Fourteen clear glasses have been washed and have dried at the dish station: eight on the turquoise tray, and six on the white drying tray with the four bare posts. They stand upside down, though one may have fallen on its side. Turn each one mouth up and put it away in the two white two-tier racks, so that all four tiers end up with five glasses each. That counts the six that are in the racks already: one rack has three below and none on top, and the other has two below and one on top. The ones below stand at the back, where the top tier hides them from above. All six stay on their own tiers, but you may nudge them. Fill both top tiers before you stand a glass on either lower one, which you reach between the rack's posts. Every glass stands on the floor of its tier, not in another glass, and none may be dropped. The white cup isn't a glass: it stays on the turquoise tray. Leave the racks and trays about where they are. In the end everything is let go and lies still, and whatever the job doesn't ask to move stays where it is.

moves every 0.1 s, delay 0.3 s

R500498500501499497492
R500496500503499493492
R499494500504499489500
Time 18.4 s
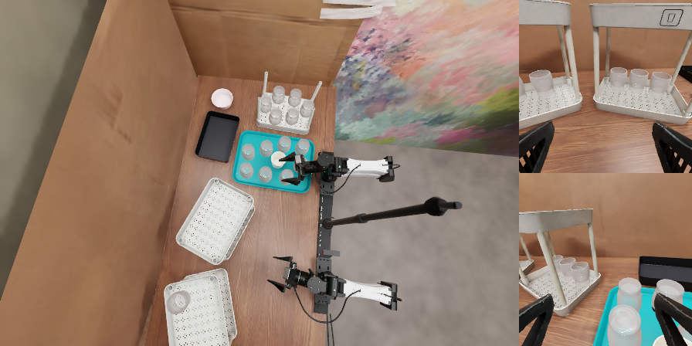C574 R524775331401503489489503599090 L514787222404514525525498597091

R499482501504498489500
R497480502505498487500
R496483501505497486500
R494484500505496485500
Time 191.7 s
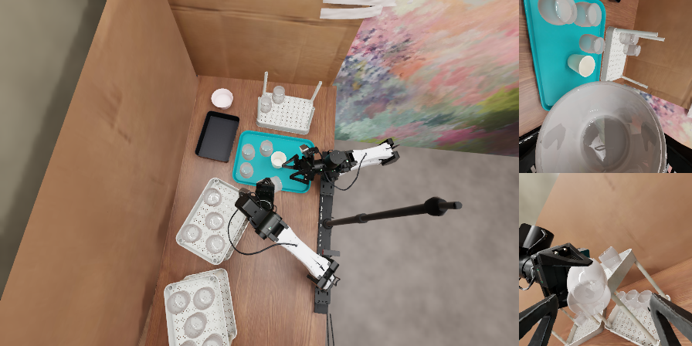C574 R526745324403484481475560576082 L510747301514564575500424565071

R488504515508500490500 L498499489492497514490
R488505521508501488500 L498499489492497515490
R489505521507502489500 L500497490493497514490
R490506523507501489500 L499494489494497515490
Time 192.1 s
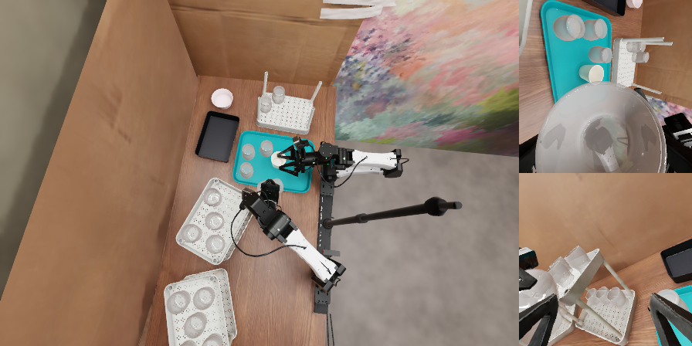C574 R520749334400504491495556583082 L510746299503571571510430570071

R491505527507501489500 L497492489494497516490
R491504528506501489500 L496492490494497515490
R492505529506500489500 L496492490494497515490
R493505531506499490500 L496492490494497515490
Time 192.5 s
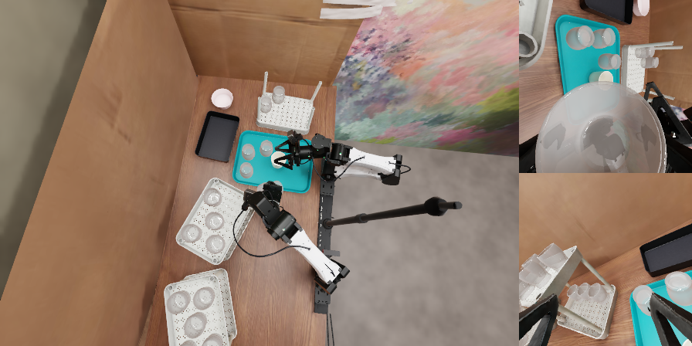C574 R516752344402520499509551585082 L510746297494575566516436575071

R494505535506500489500 L496492489494497516490
R495503522505498493500 L496492490495497513490
R497503523505497493500 L495492490495497513490
R499500528505497493500 L495493490495497514490
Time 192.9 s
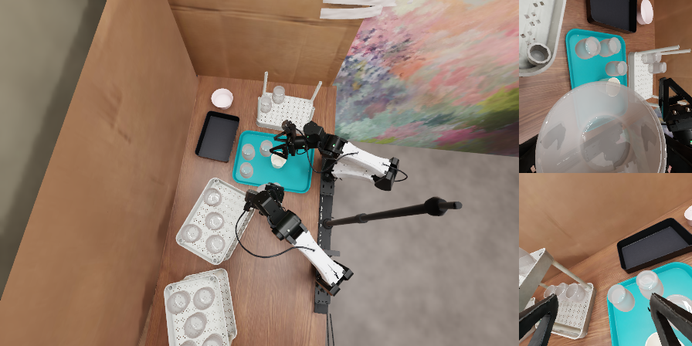C574 R513755356407535505523547585082 L510745295485577561522442578071

R498503537505499491500 L496492489494497515490
R497502524505497494500 L496492490495497513490
R499502525505496495500 L495491490495497513490
R501503530505497494500 L494492489494496514490
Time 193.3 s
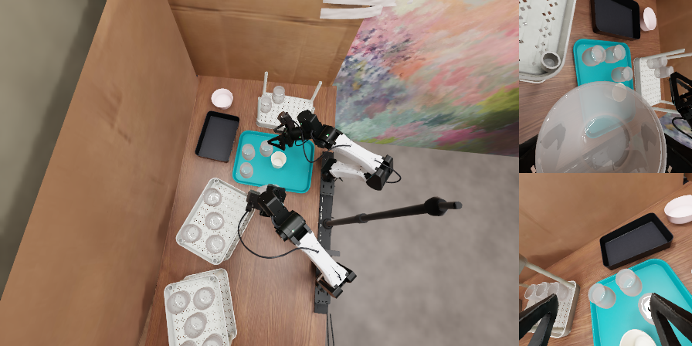C574 R513758367412546509531542585082 L510745294478578558526447581071

R501505538505497492500 L494492489493496515490
R500504526504496494500 L495492490495496513490
R501503527505496495500 L494491489495496513490
R503503531505496495500 L494492488494496514490
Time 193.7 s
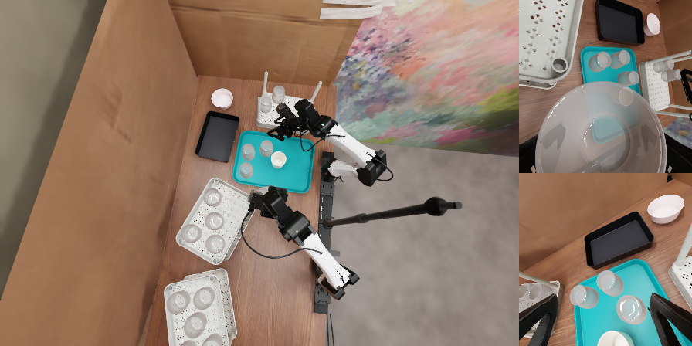C574 R513760378417554511536538585082 L510744292470579554529453584071

R505505539505496493500 L494491487493496515490
R503505527504496495500 L494491489494496513490
R503504527505495495500 L493491489494496514490
R505505530505495495500 L493491488494496514490
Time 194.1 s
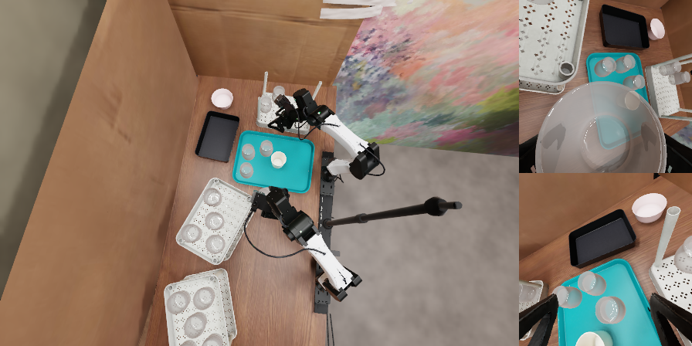C574 R514762389422561513539533586082 L509744291464578551532459586071

R507508540505496493500 L494491487493496515490
R506508529504496495500 L494490488494496513490
R506508529505495494500 L494490488494496514490
R509508532506496493500 L493490487493495515490
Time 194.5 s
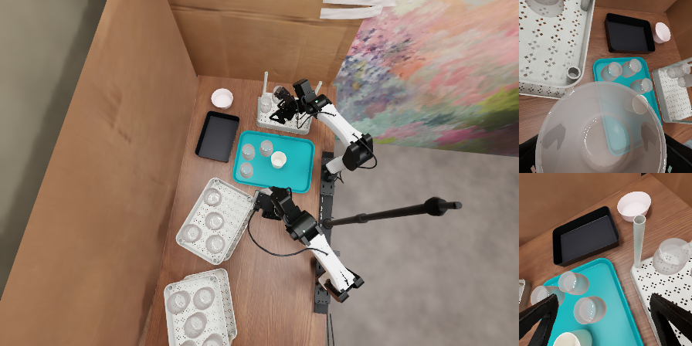C574 R516765400426566514541527587082 L509744290457577547535466588071

R512511540506496491500 L494490487493495515490
R511512532505497492500 L493489487494495514490
R511512533505496492500 L493489486494495514490
R513512535505496492500 L493488485493495515490
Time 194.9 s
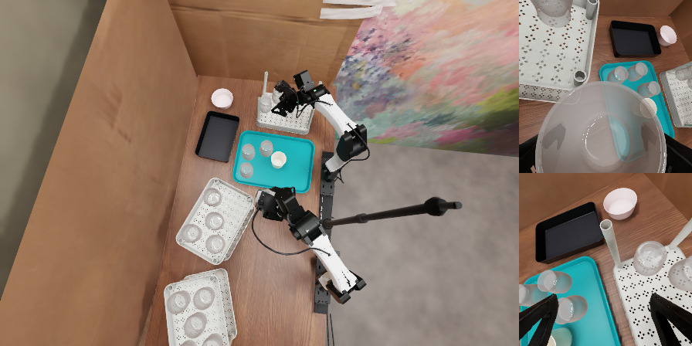C574 R519767410431571514541522589082 L509744288451576543537474589071

R515514542506496491500 L493488485492495516490
R512514530504497493500 L493488487494495514490
R511515529504496492500 L493488486493494515490
R513516531504495491500 L493487484493493515490
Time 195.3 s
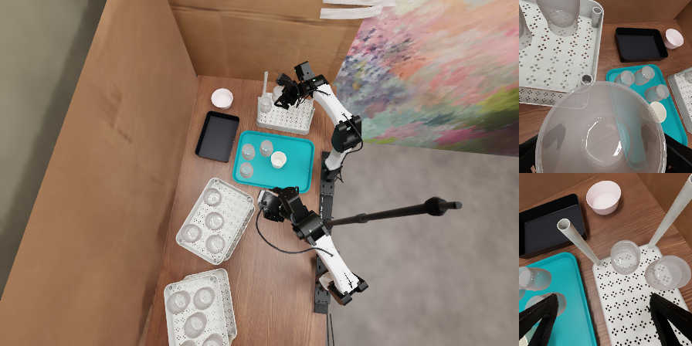C574 R523770421437576516541515590082 L509743287444573539538481591071

R514517536504496491500 L493487484493493516490
R515523534503496490500 L490485483493493516490
R512523530503497491500 L489485483493492516490
R510521526503497492500 L489485484494492515490
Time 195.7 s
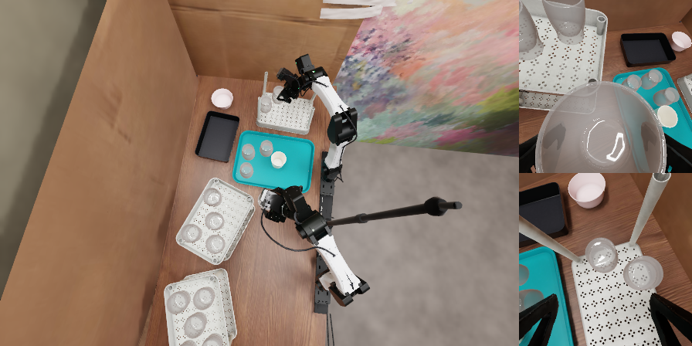C574 R526774431443580517540509591082 L509742286437570535538489592071

R509518522502498493500 L490486485494493513490
R508514516501498495500 L491487485495494511490
R504515510500499496500 L489487488497494510490
R501516506 L488488490498495509490
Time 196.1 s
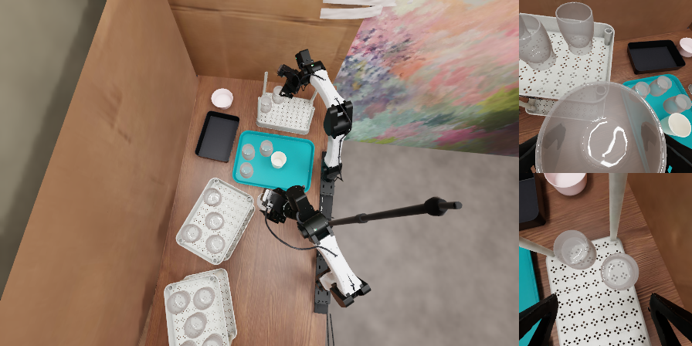C574 R529780440449584518538503592082 L507741285430565530537496593071

R499516505 L487490490498495507490
R498517504 L487492490497495506490
R498519503498499498500 L486492490498495506490
R497521501497500498500 L485492492498495506490
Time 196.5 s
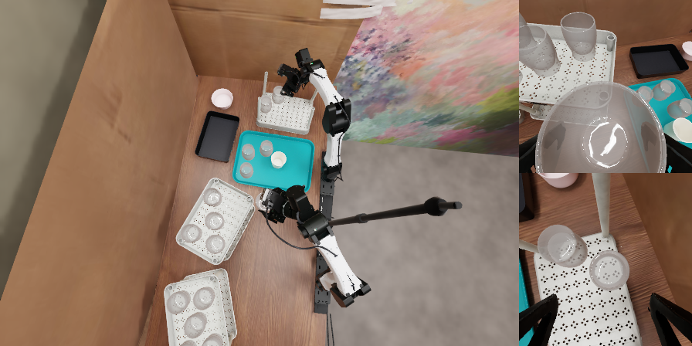C574 R530782443452586519538501592082 L506740285428563529537498593071

R497522500497500498500 L485493493498495505490
R498519500497500498500 L487494494498495505490
R500518497496500498500 L488494495498496505490
R499518496495500498500 L490494496499496505490
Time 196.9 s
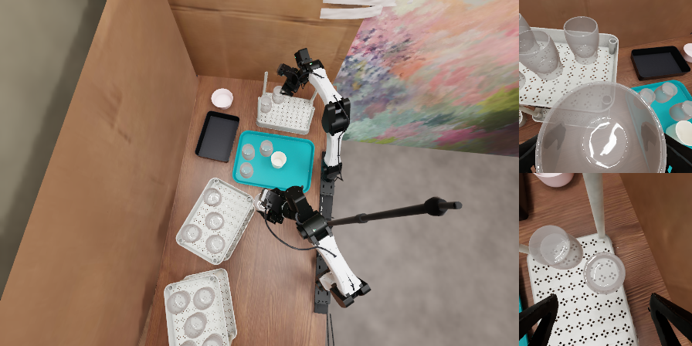C574 R530784445453586520538499592082 L504740284427562529536499593071

R499517496496499499500 L490494496498496504490
R499517496496499499500 L491495495498496504490
R499516496496499499500 L491495495498496504490
R499515496496499499500 L492495495498496504490
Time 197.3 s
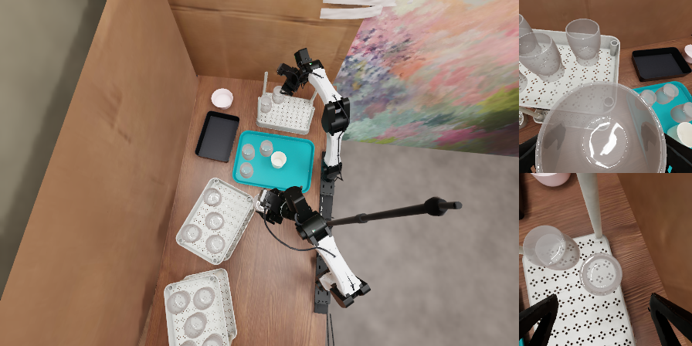C574 R530784446453586521539498592082 L503739284426561529536499593071

R499511496497499499500 L493494496499496504490
R499505497 L495494497500497503490
R498501498 L497495498
R498500498 L498496499
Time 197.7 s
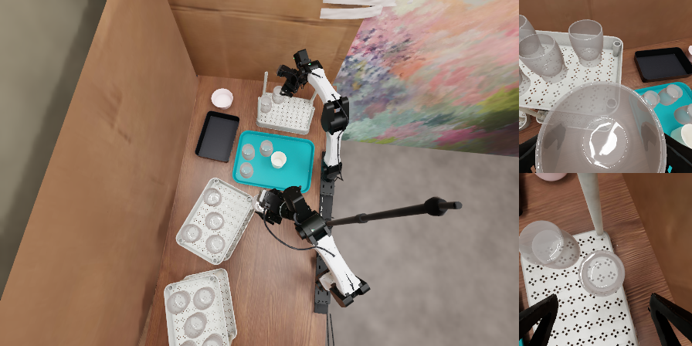C574 R530788446454587519539501592082 L502740283425561527535502594071

R498500498
hold
hold
hold
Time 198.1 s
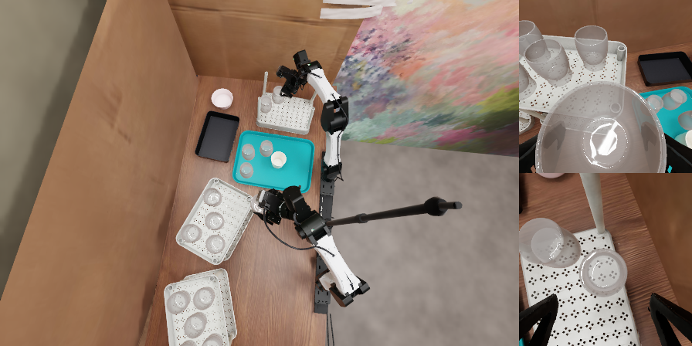C574 R530788445454587518539501592082 L501738282423559525532502595071

hold
R498506500 L491501502
R496513500499501500500 L482502504
R494516501 L470506504
R494515502 L465510505
R496511502 L473510505500504498490
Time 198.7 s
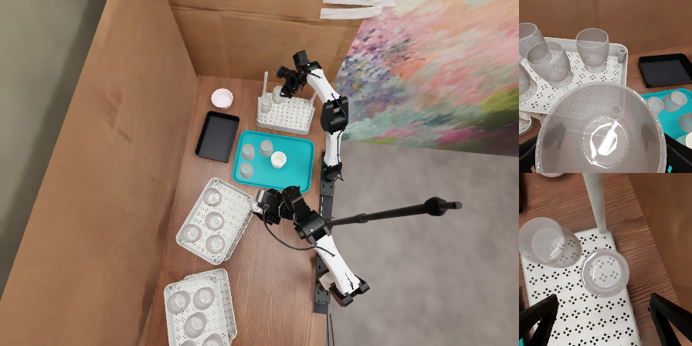C574 R530789445454587517538502592082 L499738282422558524531502595071

R497510503 L474512506500505498490
R497510504 L473514506501505498490
R498510503 L477513506501505498490
R498511502 L485526505499504496490
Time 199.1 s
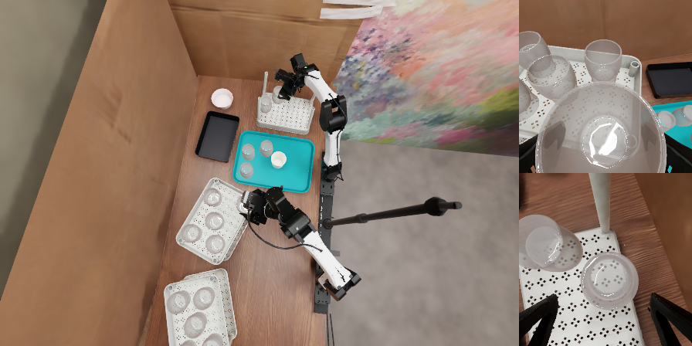C574 R527794445454587516537502593082 L487740282421558522529502596071

R498510503 L492534507498505495490
R497510504 L494544506497505494490
R496512505 L498552504495504493490
R496514505 L501551503496504493490
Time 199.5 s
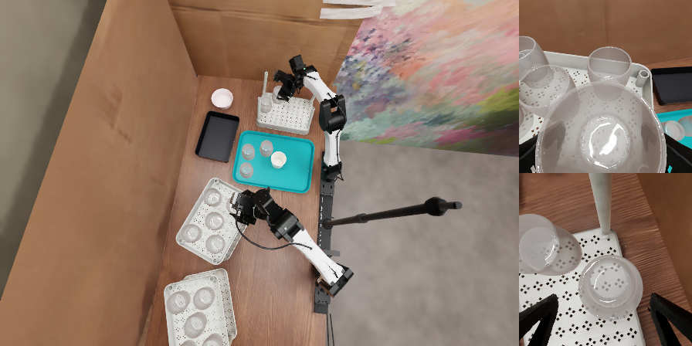C574 R526796445454587516537502593082 L478743282421556523529501596071

R496513505 L504537503498503495490
R495512505 L505525502500503497490
R497506506501502500500 L505514502500503498490
R499501506 L506509502500503498490
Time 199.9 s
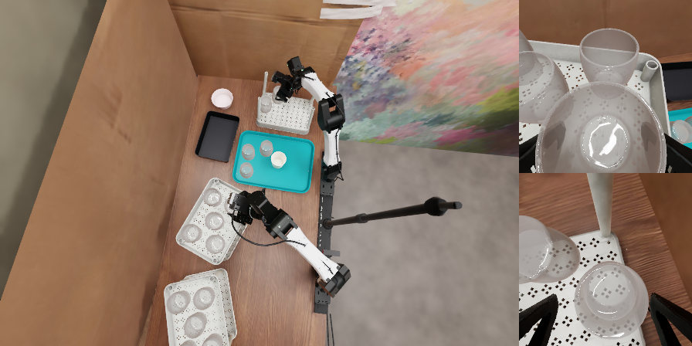C574 R524800446453587516537502593082 L475753283422558523530502595071

R501499505501502500485 L506506501500502497490
R502499504501502500485 L506506501500502497490
R502498504501502500493 L506506501500502498490
R501499504 L506506501500502497490
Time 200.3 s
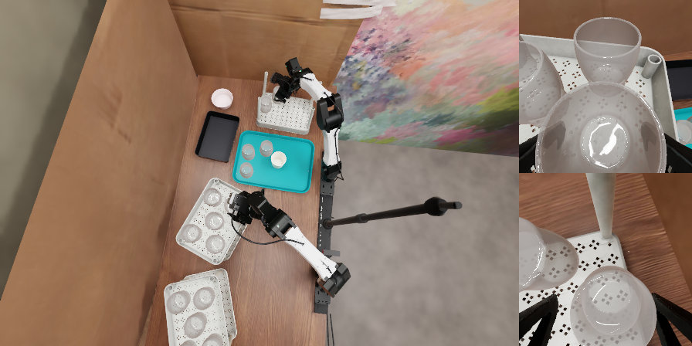C574 R523802446453587516537502593078 L475756284422558524530502595071

R501499504 L506506501500502497490
R501499504 L506506501500502497490
R502499503501501500474 L505505501501502498514
R502499503501501500474 L505505501501502498510
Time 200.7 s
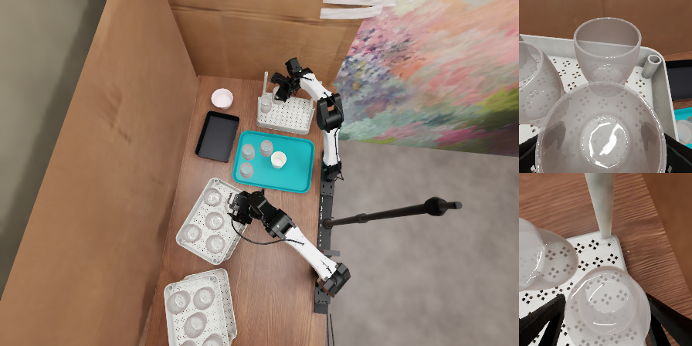C574 R523802446454587517537502593067 L475756284422558524531502595071

R501499502500500500481 L505505500500502498507
R501499501500500500481 L504504500
R500499501501500500481 L503503499
L502502499
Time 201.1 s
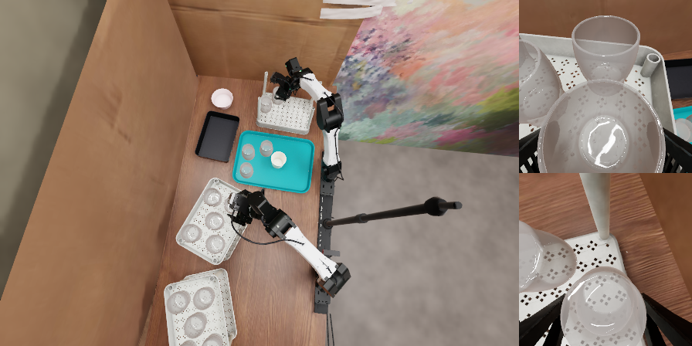C574 R523802447454587517538502592061 L475756284423558525531502595081

R500484503 L509494498500499500500
R499469504503500501490 L516486497
R497464507505500502490 L516484496501498501500
R500447508506500505490 L518474497503498503500
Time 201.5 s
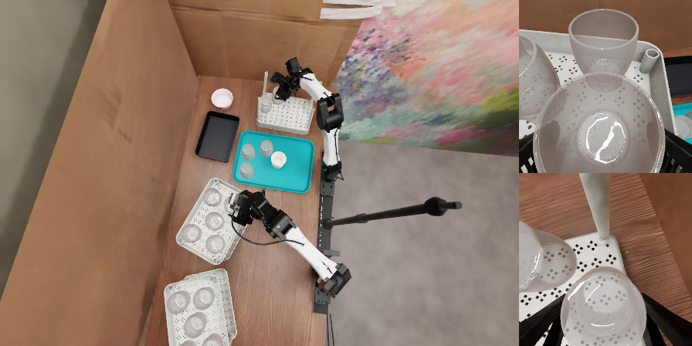C574 R523802447454587517538502592061 L476757284424559525532501595081

R506432504505500507490 L519470495503498503500
R511435492503501511490 L519473496505498501500
R515442483502503515490 L518474500508499499500
R517448470500503515490 L517476503511500497500
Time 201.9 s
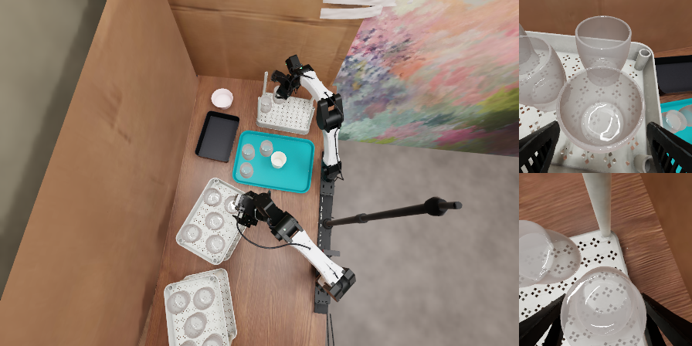C574 R524797446456589514539505592061 L482752282424559526533500594081

R508449461500503517490 L513480503513499495500
R500449458500503518490 L510483502514499494500
R495450459501504519490 L506485501514498493500
R490452459500503519490 L506487502513498493510
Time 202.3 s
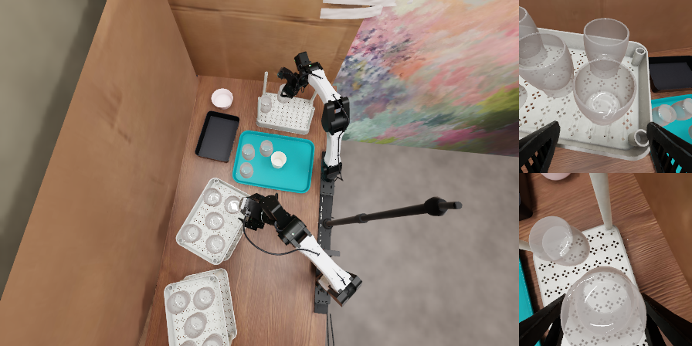C574 R531788441451586513543510590061 L487748279425561528531495595081

R486455458500502518490 L506488502513498493510
R482459455499501517490 L507488503513498493506
R483464462499500515490 L506488503511499495500
R481465459499499515490 L507489502511499494500
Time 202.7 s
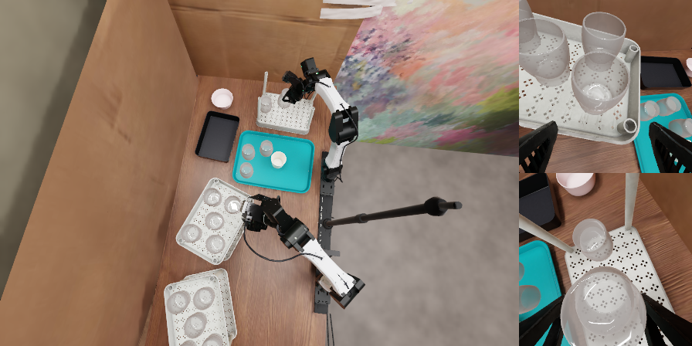C574 R532780429441580515546517587061 L491747279430563534530483594087

R481466457499500516490 L508492502511499493500
R481466452498500516490 L509494502511498491500
R480464449497500517490 L511498502511498490500
R480466449497500517490 L512501503511498489500
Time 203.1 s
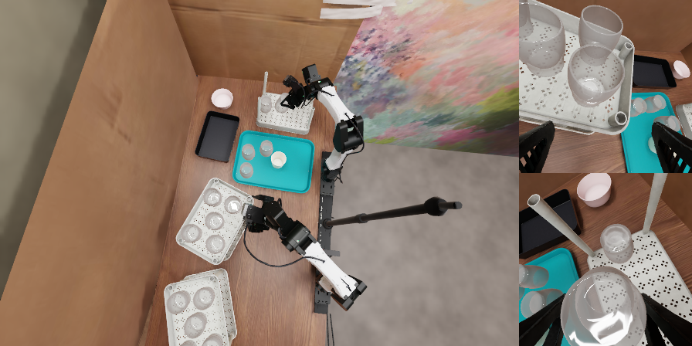C574 R529775419434574515546524585061 L493746280434565539527472592090

R481469450496499516490 L512503502510498488500
R482471449495499515490 L513506502510499487500
R482473450494498515490 L513507502510499487500
R483474450494498515490 L513506503509499488500
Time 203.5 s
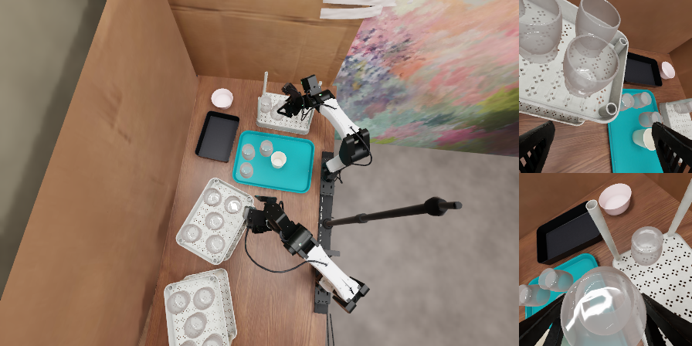C574 R524770406426566515545531584061 L497744280440566545523460589090

R485475450495498515490 L515503503510498488500
R486477448494499515490 L515501503511498487500
R489479454495499513490 L514501503510498488500
R491480456494499513490 L513501503510499488500
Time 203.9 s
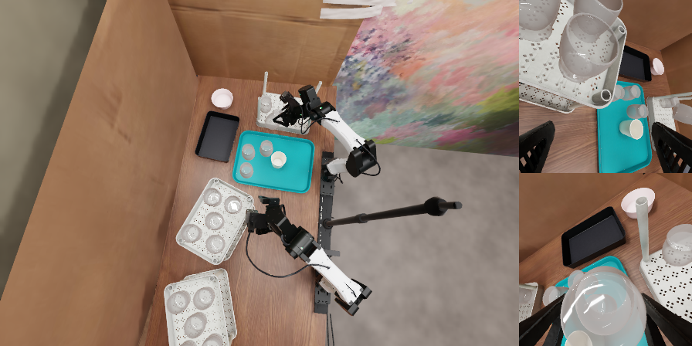C574 R519766393420558512540539583061 L501745280446567551517450585090

R491481457494499513490 L513501504510499488500
R492481456494498513490 L512500504510499489500
R493480455493497514490 L513499504511499489500
R495479455493497514490 L512498504511499489500
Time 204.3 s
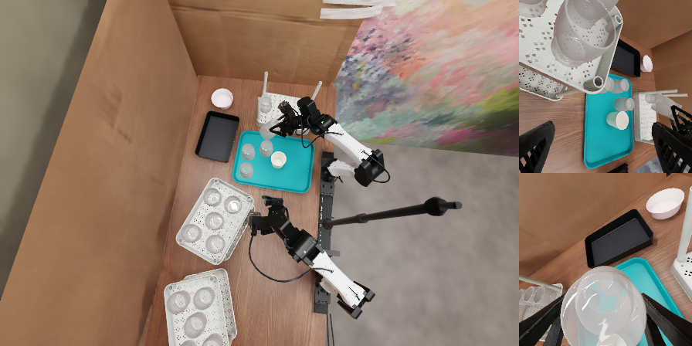C574 R514763379413548508533547582061 L506744281452566558511439579090

R496480456493497514490 L511497504511499489500
R498479456492497514490 L511497505511499489500
R499479457492497515490 L512498504511499489500
R501480460492497514490 L512498504511499489500
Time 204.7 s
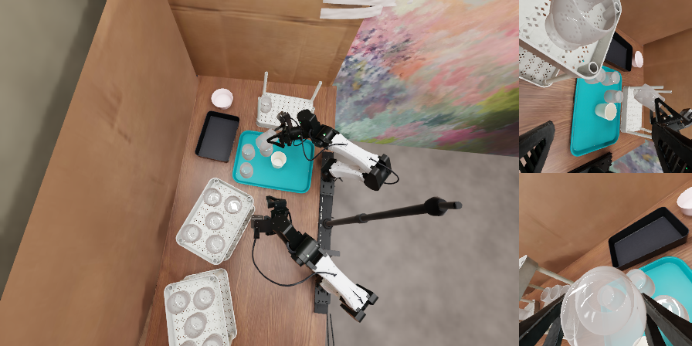C574 R511760364407537500522556580061 L510743281458564564504431572090

R503479461491497515490 L512497503511499488500
R505478462490496515490 L512497503511499487500
R506479468491497514490 L510499503510499488500
R508479469490497514490 L511498503511500487500
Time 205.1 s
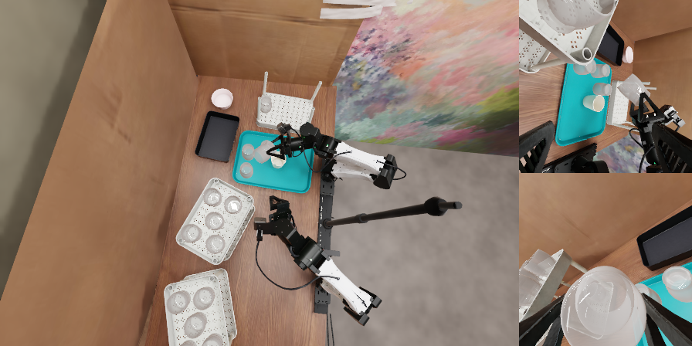C574 R509756349403524490508563577061 L514741281463560571497423564090

R510478467490497516490 L511498502511500486500
R510480474491498514490 L509498502509500488500
R513479476489498514490 L510498504510501487500
R513479477489498515490 L509498504510501487500
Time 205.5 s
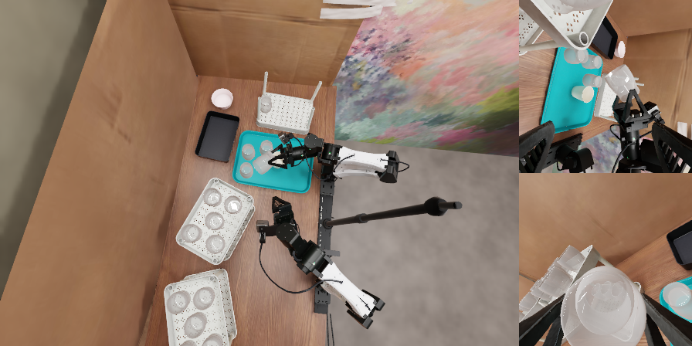C574 R509753336402509481493570571061 L518740281468556577488417555090

R512481482491499512490 L507501504508501488500
R513483486490500511490 L506501506507501488500
R513484489490500511490 L505501508507501489500
R514483489491500511490 L503501508506501489500
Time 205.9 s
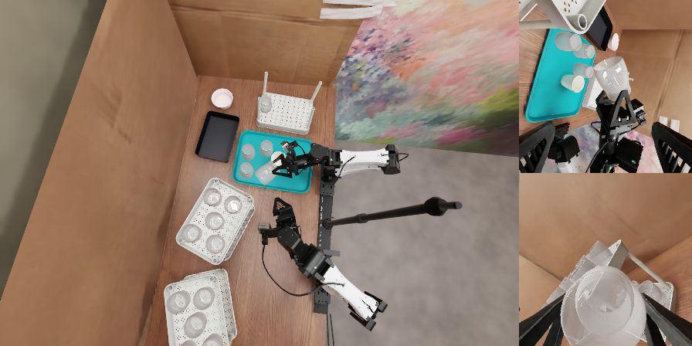C574 R512749325404494473478575563061 L521738281474550582479414546090

R513484493492501510490 L503502507505501490500
R512485496492501509490 L500503509504501493500
R512486499493501508490 L497505510502501495500
R511487499494501507490 L496506511500501496500
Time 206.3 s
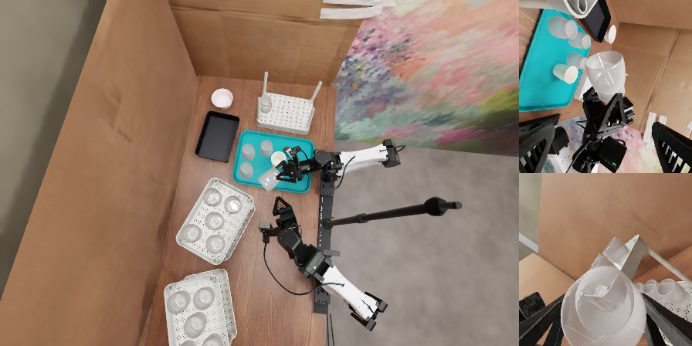C574 R515748319406484470470577555061 L522737283478547586472413540090

R512486499494501508490 L495508512500501497500
R512485498494501508490 L493508514
R512486499494501508490 L494509514
R510487501495501507490 L496511513498501497500
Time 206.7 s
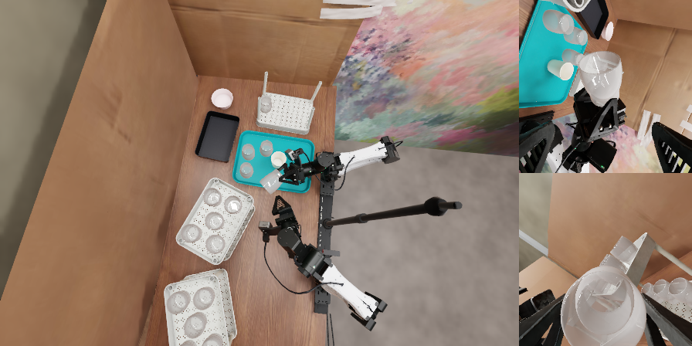C574 R517747316407479470466579551061 L522737284479544587469412537090

R507488504496502505490 L496510510498500497500
R506489504497502504490 L496508508
R506488504498501505490 L495507507
R507488503498501505490 L495507507
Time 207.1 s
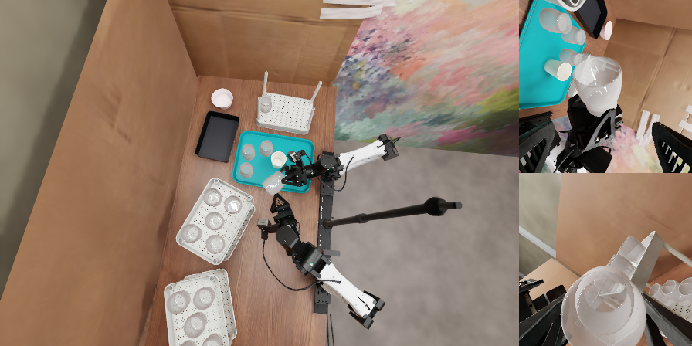C574 R518746315408474470462580547061 L521737286480544588469412537090

R507488503498500505490 L496507507
R505490503498501504490 L496505506
R503495501 L497501503
L498498502
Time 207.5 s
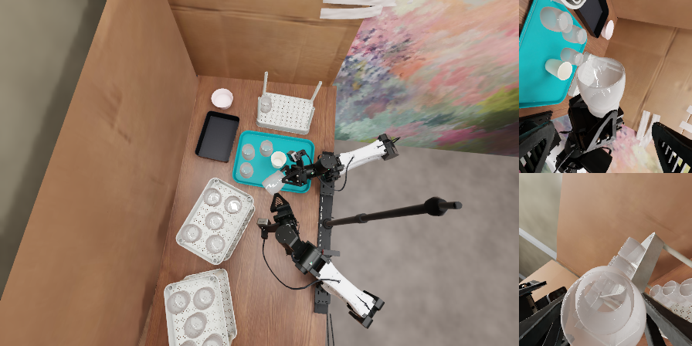C574 R519745315408473471462580547061 L521738287481544587468413537090

L499497501
L500496501
L500496500
L500496500
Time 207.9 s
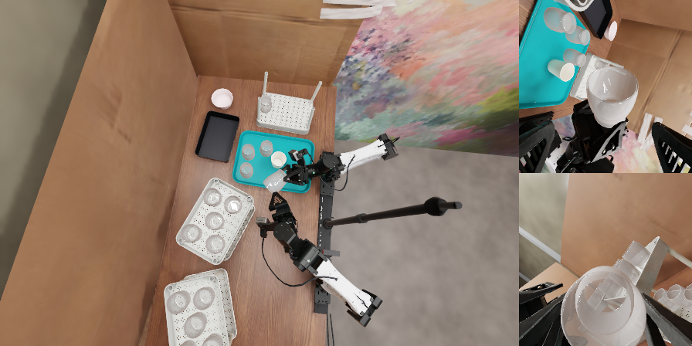C574 R520744316409470472460579546061 L521740288481546587467414538090

L500497500
L500498500
hold
hold
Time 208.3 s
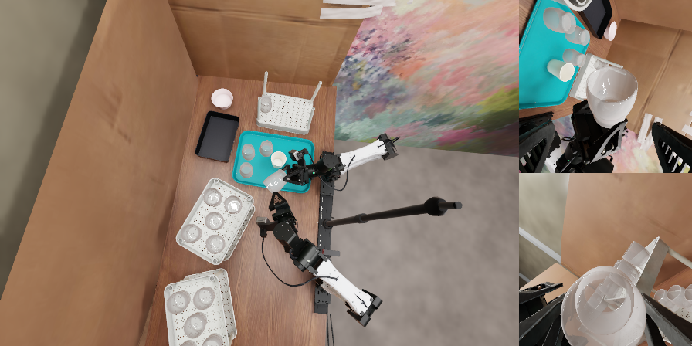C574 R520744316409470473460579546061 L520739288481546587467414538090

L500495510502503501500
L501490520504506501500
L498498528503506500500
L496508529501504498500
L496515529500502497500
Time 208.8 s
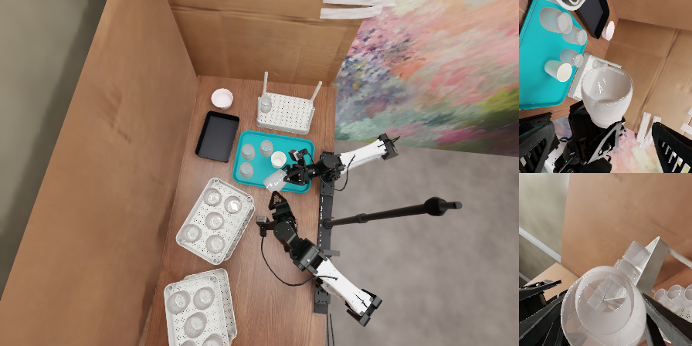C574 R520744316409470472460579546061 L520738289481544588469412537090

L496517529
L497517524
L497520520498499498500
L498519511497499497500
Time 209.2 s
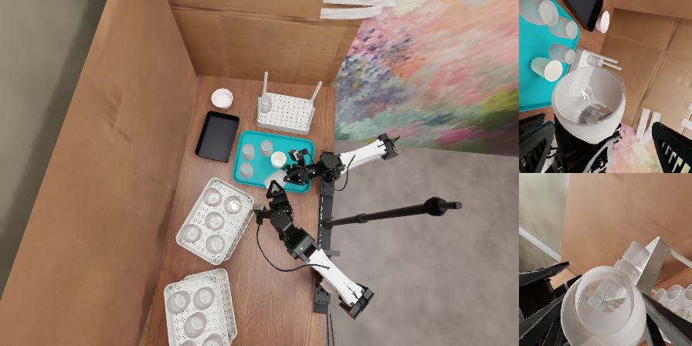C574 R520744316409470473460579546061 L518739299485541590471411536090

R500500497 L499518503496498497500
R501498496501497500490 L500515501497499497487
R501498496501497500490 L501515501497499497487
R501498496501497500490 L500513501497500498493
